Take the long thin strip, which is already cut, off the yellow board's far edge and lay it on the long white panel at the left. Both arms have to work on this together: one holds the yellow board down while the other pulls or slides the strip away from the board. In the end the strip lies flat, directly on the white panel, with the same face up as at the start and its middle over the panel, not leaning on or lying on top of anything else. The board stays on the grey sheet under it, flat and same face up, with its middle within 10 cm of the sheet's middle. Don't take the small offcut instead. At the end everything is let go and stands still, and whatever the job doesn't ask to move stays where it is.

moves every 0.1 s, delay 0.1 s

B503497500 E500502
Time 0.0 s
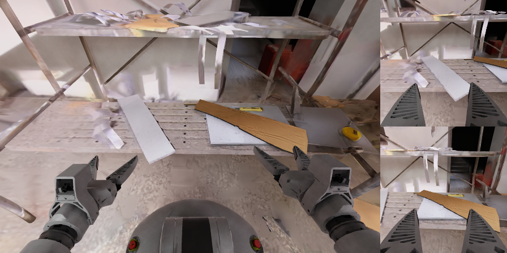C545 R568601330499532595600499501119e551557167 L438610325498538592600501501118e440553164 E500544

B507493500
B510490500
B513486500
B515485500
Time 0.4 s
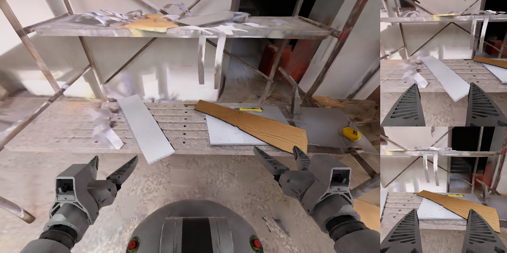C544 R571601330498532595600499502119e555556167 L441609324497538592600501502118e444553163 E500544

B516484500
B516484500
B517484500
B517484500
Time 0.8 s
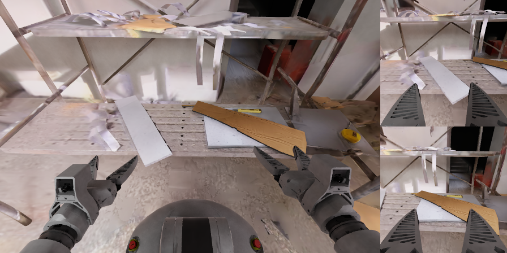C545 R568603328500532595600499501119e550559165 L438612324499538592600501501118e439555162 E500544

B517484500
B516484500
B516484500
B516484500
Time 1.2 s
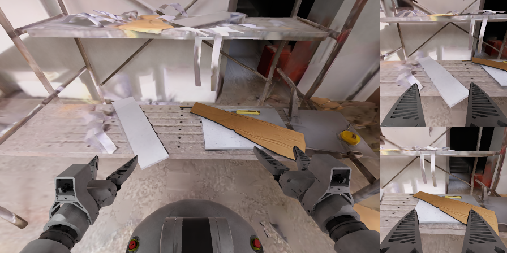C545 R569599327499532595600499501119e551554164 L439607322498538592600501502118e441551161 E500544

B516484500
B516483500
B516483500
B516483500
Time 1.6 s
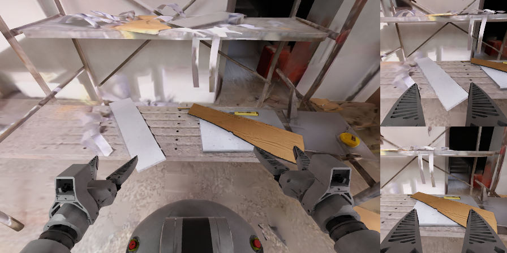C545 R571602328498532595600499502119e554557165 L441610322498538592600501502118e444553160 E500544

B517484500
B517484500
B517484500
B516484500
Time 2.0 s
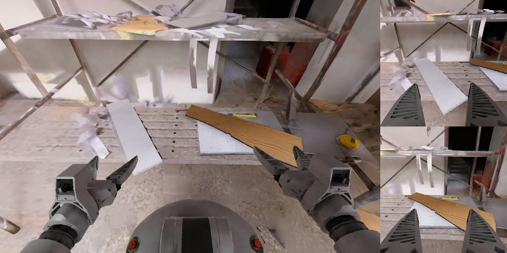C545 R573603330499532595600499501119e555559167 L443612325498538592600501501118e444555164 E500544

B516484500
B516484500
B516484500
B516484500
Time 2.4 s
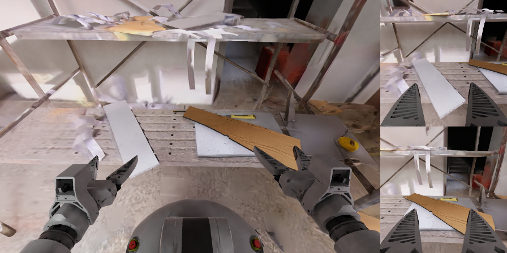C545 R573604327499532595600499501119e555560164 L443613322499538592600501501118e444556161 E500544

B517484500
B517484500
B517483500
B516483500
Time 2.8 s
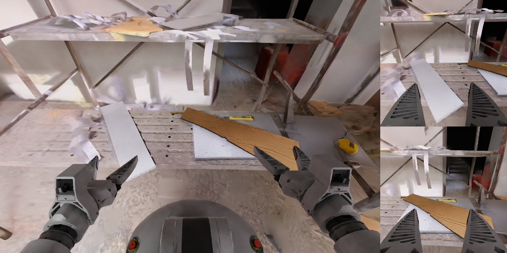C545 R573602325499532595600499501119e556557162 L444610320498538592600501501118e445554159 E500544

B516483500
B516484500
B516484500
B516484500
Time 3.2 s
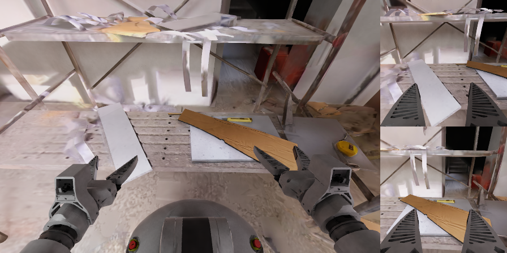C545 R567603329499532595600499501119e550558166 L438611324498538592600501502118e439555163 E500544

B516484500
B517484500
B517484500
B517484500
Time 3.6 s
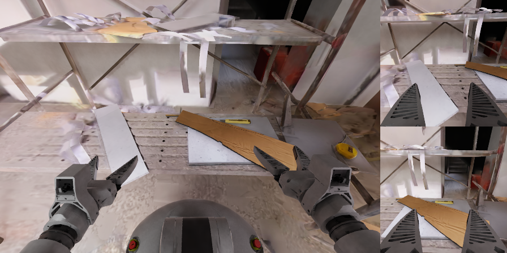C545 R569603326498532595600499502119e553558163 L439611320497538592600501502118e442554158 E500544

B516484500
B516484500
B516484500
B516484500
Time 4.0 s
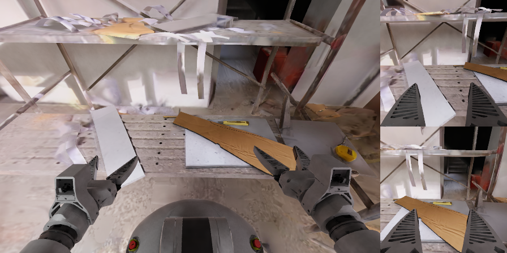C545 R571600330499532595600499501119e553555167 L441608325498538592600501501118e442552163 E500544

B516483500
B517483500
B517483500
B517484500
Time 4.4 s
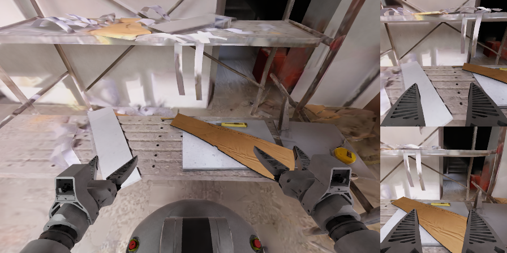C544 R573600328499532595600499501119e556556165 L444609323498538592600501501118e445552162 E500544

B517484500
B516484500
B516484500
B516484500
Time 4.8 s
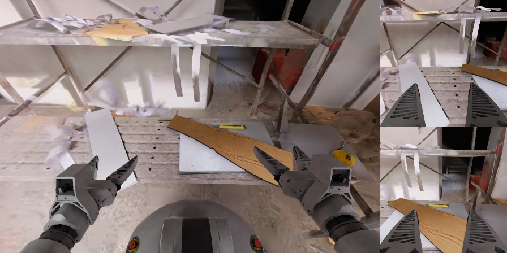C545 R571602330498532595600499503119e555557167 L441610323497538592600501503118e445553162 E500544

B516484500
B516484500
B516484500
B516484500
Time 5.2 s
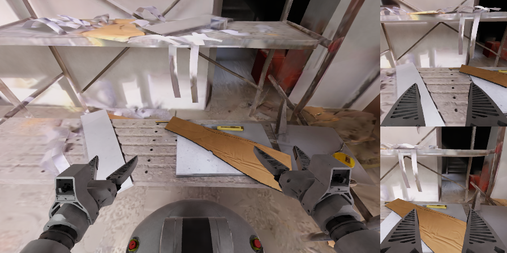C545 R570600327500532595600499500119e550556164 L440609323499538592600501500118e440552162 E500544

B516484500
B517483500
B517483500
B517483500
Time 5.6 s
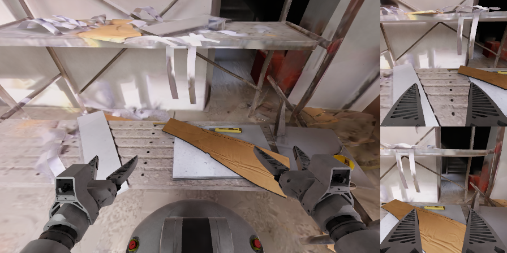C545 R570601328501532595600499500119e550556165 L440609325500538592600501500118e439552163 E500544

B517483500
B516484500
B516484500
B516484500
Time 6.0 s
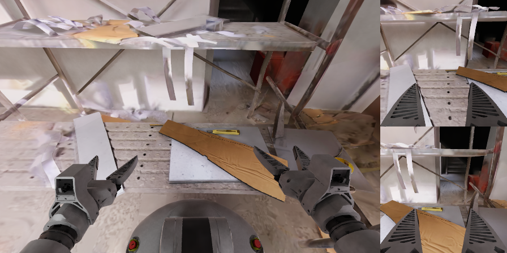C545 R568601327498532595600499502119e552556164 L438609321497538592600501502118e441553160 E500544

B516484500
B516484500
B516484500
B516484500
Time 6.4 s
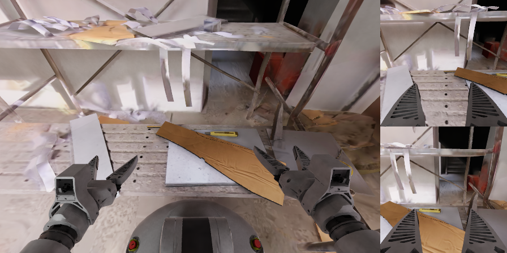C545 R571601328499532595600499501119e554556165 L441609323498538592600501502118e443552162 E500544

B516484500
B517484500
B517484500
B517484500
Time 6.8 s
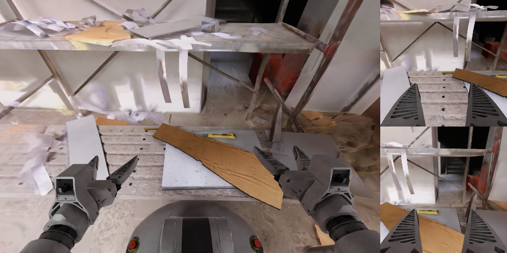C546 R574602331499532595600499501119e557557168 L444610326498538592600501502118e446553164 E500544

B516483500
B516483500
B516483500
B516484500
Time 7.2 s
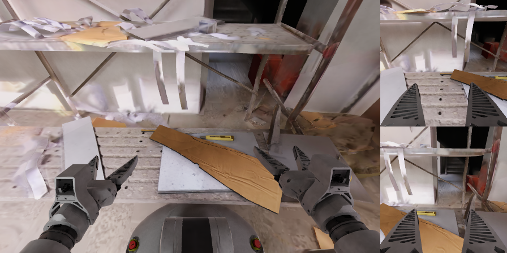C545 R570602328499532595600499501119e552557165 L440610323498538592600501501118e441553162 E500544

B517484500
B517484500
B517484500
B516484500
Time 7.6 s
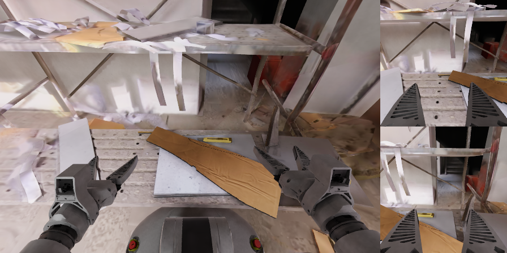C545 R569601328499532595600499502119e553557165 L440610322498538592600501502118e442553161 E500544

B516484500
B516484500
B513487500
B509491500
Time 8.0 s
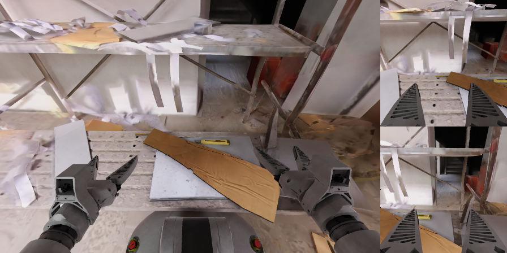C545 R570600327499532595600499502119e553556164 L440609322498538592600501502118e442552160 E500544

B506494500
B504496500
hold
hold
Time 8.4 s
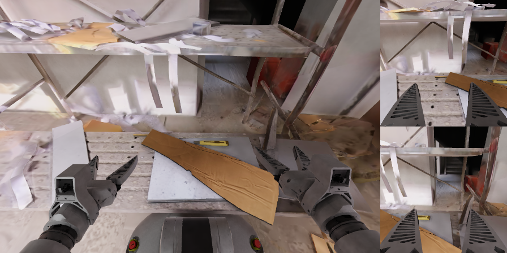C545 R568602328499532595600499502119e551558165 L439610323498538592600501502118e438557163 E500544

hold
R497507500499499500500 L507504511497506504490
R495513500498498500500 L514508522494513508490
R493515501497497500500 L518506530494516510485
R493516501497497499500 L518505532494516510490
R493516500497497499500 L518504531494516511485
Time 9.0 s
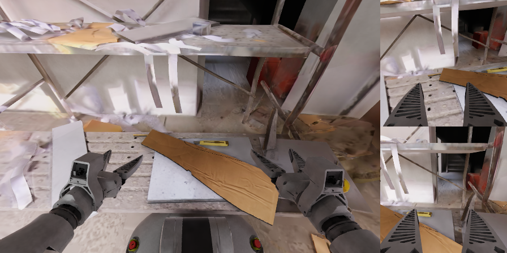C545 R566607328496535594600499504119e553560166 L445616331511549587598511482098e426569175 E500544

R493517500497497499500 L517503531495516511490
R493516500497498500500 L517503530495516511486
R492516501498498500500 L517505528495516511491
R492516501498497499500 L521506525494516511487
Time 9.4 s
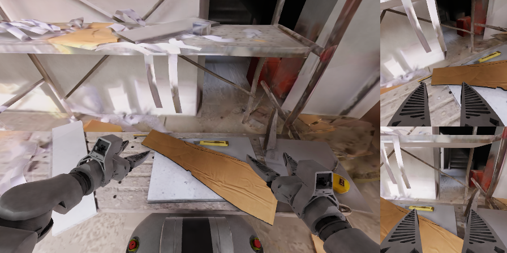C545 R564614328494538592600499507119e555562167 L452619342522559578588522459078e408581200 E500544

R492516501497497499500 L521507522494516511492
R492516501497497500500 L521506521494516511488
R492516500497497500500 L521507519494515511492
R493516500497497500500 L520506518495515511489
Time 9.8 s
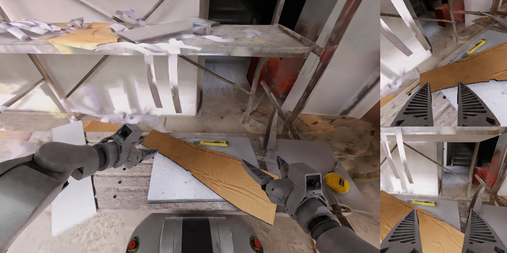C545 R561620328490542590599499511119e556565168 L463625347530570565573527437061e394579230 E500544

R493516500497497499500 L520505518495515511493
R493516501497497499500 L520505517495515511490
R492516501498497500500 L518503519495513512494e484437581
R492516501498497500500 L516500523496513513490e495437582
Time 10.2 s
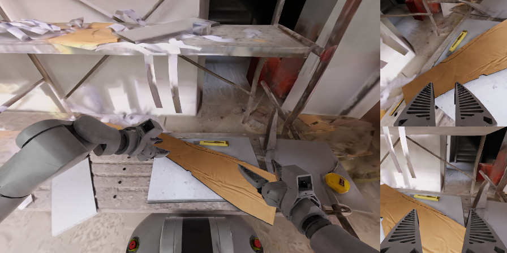C545 R559627328487545588599499515119e558568170 L475631349535580549553526419048e388566258 E500544

R492515501497497500500 L515500526496514514493e507442582
R493515501497497499500 L516498530497516514490e518448579
R493516500497497499500 L520495532497516513493e527452574
R492517500497497500500 L525491533498516511490e534455567
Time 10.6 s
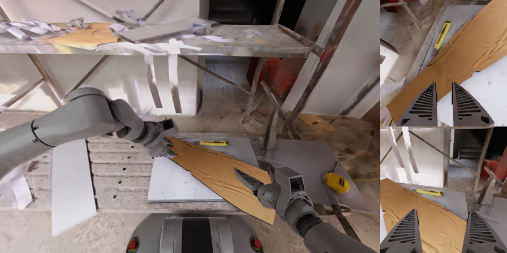C545 R556633328484549586598498519119e560571172 L483639351529590531530523407034e393550284 E500544

R492516500498498500500 L529489533498516510493
R492516501498498499500 L530493527497516509490
R494515501497497499500 L531495524497515509493
R494515501497497499500 L531498521496515509490
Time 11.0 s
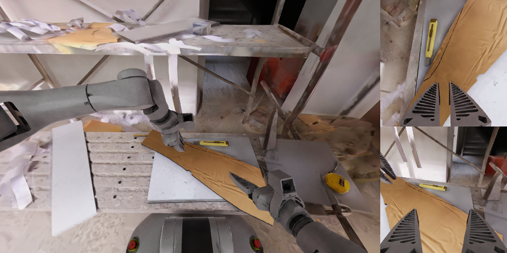C545 R553639327482552584598499522119e561573174 L493641358521596518505517402020e409536305 E500544

R494516501498497500500 L533500519496516509493
R496510501 L522497515499510505500
R496507501499499500500 L519498512499509504495
R495508501498499500500 L517504508496510506495
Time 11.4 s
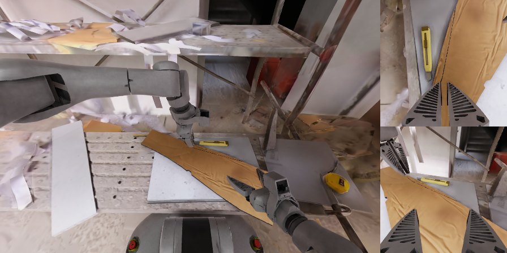C545 R552644327480554582597499524119e563576176 L502643362514599509487511401010e426528315 E500544

R495510501498498499500 L520502509497510506500
R497506501 L513499507499506503500
R497505500 L510500505499504502492
R497505500 L508502505499505503492
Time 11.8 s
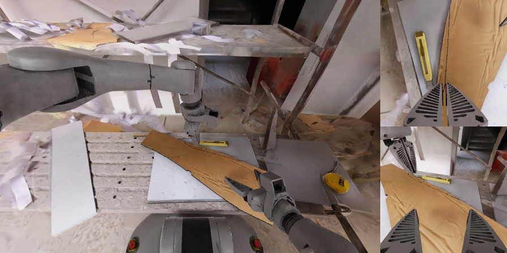C545 R550647327479555580597499526119e564577177 L507644364510599503478505403000e438525318 E500544

R498504501499499500500 L509502505499505503500
R498503502 L508501504499504503500e524491501
R499503501 L506501504499503503500e522490500
R499503500 L508498505500503502500
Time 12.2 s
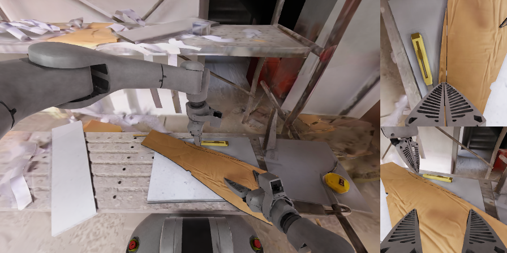C545 R550648327478556580596499527119e564578177 L510646365506600501472502404000e446524319 E500544

R498503501 L506499503499503501500
R497502501499499500500 L505501502499503501500
R498501502 L504501503499503502500
L502500502e513494499
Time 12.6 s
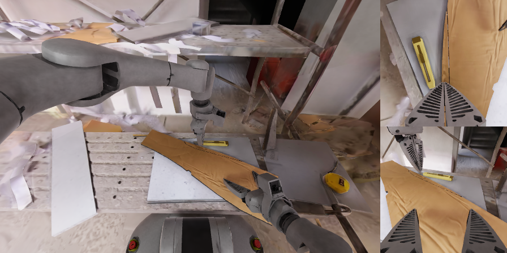C545 R549650327478557579596500527119e564578178 L512646366504600498468500405000e452523318 E500544

L501500502e507494499
L502497503
L501498502
hold
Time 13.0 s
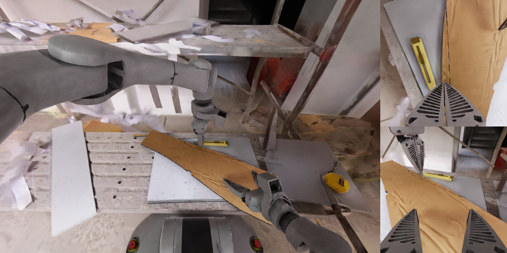C545 R549650327478557579596500527119e564579178 L513646366503600498467499406000e454522318 E500544

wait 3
R500501500 L500502499
L501504498
R500502500 L501505497
L501507496
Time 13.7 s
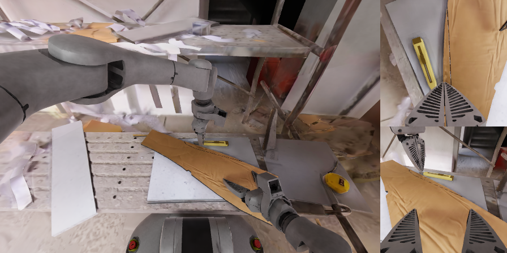C545 R549650327478557579596500527119e564579178 L513647366503600499467500406000e455522318 E500544

R501501500 L501506497
L500506497500499500500e504498499
R501501500 L500507497e504497499
R501502500 L502503499
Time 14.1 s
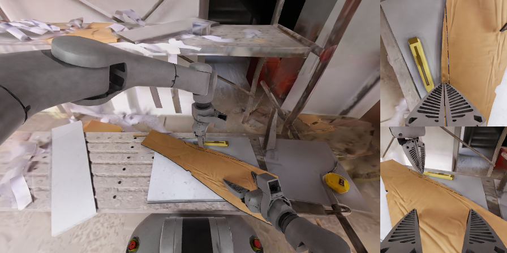C545 R549651327478557579596500527119e564579178 L513649365503600499468500405000e455522318 E500544

L503504498
R500500501 L501503498
R500501501 L500504498
R501503501 L500505498500499500500
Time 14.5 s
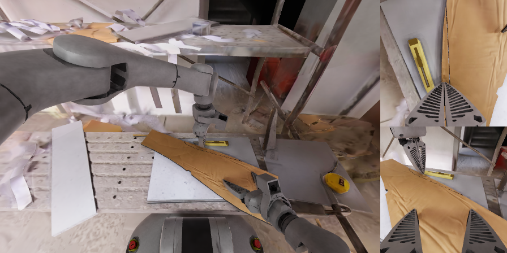C545 R549651327478557579596500527119e564579178 L514650365503600499468500405000e456522318 E500544

R501504501 L500504498
R500503501 L499503497
R500504500 L499502498
R501504500 L499502498e504497499
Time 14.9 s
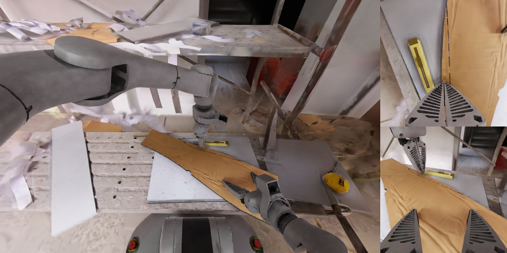C545 R549653327477557579596500528119e564579179 L514651365503600500468501405000e456523318 E500544

R500500500 L500500500
R500500500 L500500500
L499502497
L499502497
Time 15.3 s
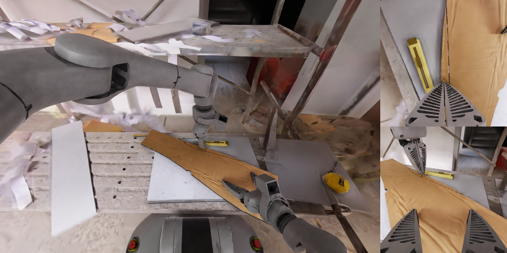C545 R549652328477557579596500528119e564579179 L514651365504600500468501405000e457522318 E500544

R501503499 L499502499
R501504499 L499502499
R501503500 L499501499
R501502500 L499502498
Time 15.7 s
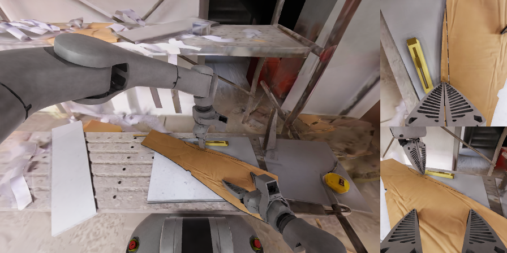C545 R548653328477557579596500528119e564579179 L514651365504600500468501405000e457522318 E500544

R501502499 L499502499
R501502499 L499501499
R501502499
R501502499
R501502499
R501502499
R501502499 L499500500
R501502499 L498501501
R501502499 L499502501
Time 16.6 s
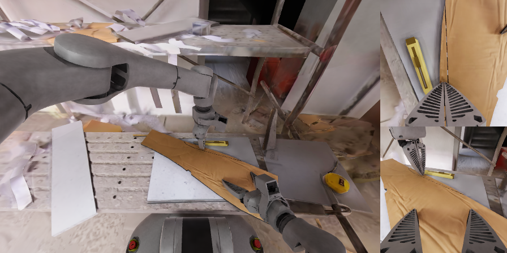C545 R548653328477557579596500528119e564580179 L514652364503600499469500405000e457522318 E500544

R501502499 L500503501
R501502499 L500503501
R501502499 L501503500
R501502499 L501503500
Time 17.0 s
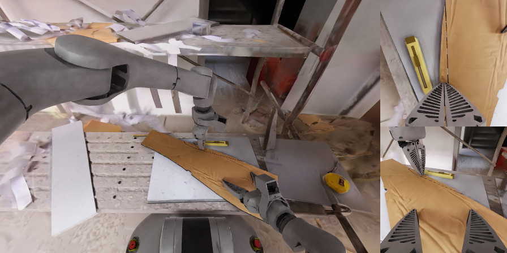C545 R548653328477557579596500528119e564580179 L513652364503600499469500405000e457522318 E500544

R501502499 L500503500
R501502499 L502503500
R501502499 L505503500
R501502499 L509502498
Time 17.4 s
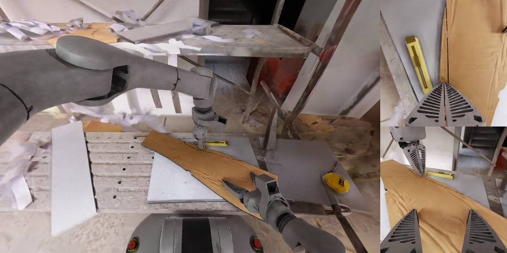C545 R548653328477557579596500528119e564580179 L514653365503600500469501405000e458523318 E500544

R501502499 L513501496
R501502499 L517501495
R501502499 L521501494
R501502499 L525501493
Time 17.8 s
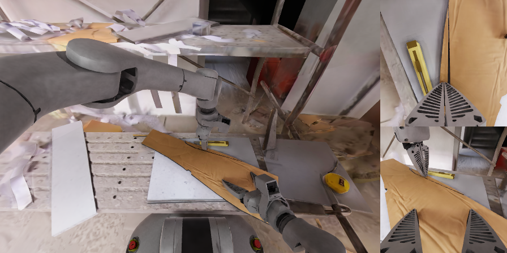C545 R548653328477557579596500528119e564580179 L518653364503600500469501405000e462524317 E500544

R501502499 L527501492
R501502499 L527501492
R501502499 L528501492
R501502499 L527501493
